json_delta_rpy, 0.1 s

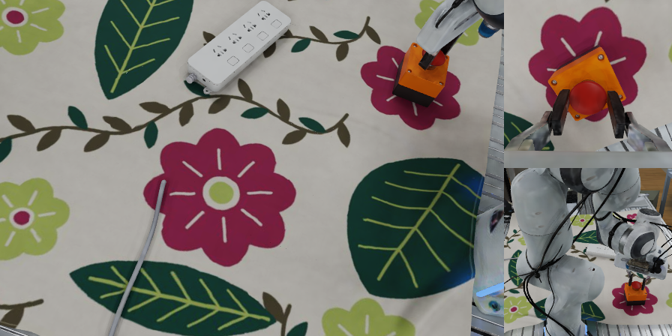R 184 -289 87, 0 1 -100, -48 -88 -1, 42. Camera 390 436 729, 2 -51 -86, -93 -32 17

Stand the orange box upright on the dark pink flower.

{"arm": {"position": {"x": 0.5, "y": 0.1, "z": 0.1}, "grip": 0.38}}
